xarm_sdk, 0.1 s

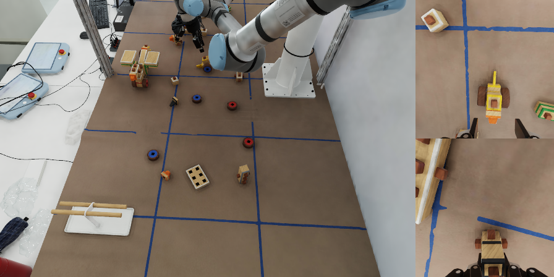R 634 -291 52, 36 13 -93, -31 95 1, 32. L 466 -79 138, -33 2 -94, 2 -100 -3, 56. Camera 385 1124 1007, 2 -57 -82, -100 -4 0
right.set_servo_cartesian([633.9, -291.5, 52.1, 179.2, 22.3, -162.5])
right.set_gripper_position(307)
left.set_servo_cartesian([465.9, -79.0, 138.1, -178.3, 19.3, 1.6])
left.set_gripper_position(540)

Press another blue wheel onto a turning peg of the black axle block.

right.set_servo_cartesian([627.1, -286.3, 90.2, 176.1, 23.6, -165.5])
right.set_gripper_position(0)
left.set_servo_cartesian([463.6, -74.3, 208.6, -174.0, 21.4, 19.3])
left.set_gripper_position(552)
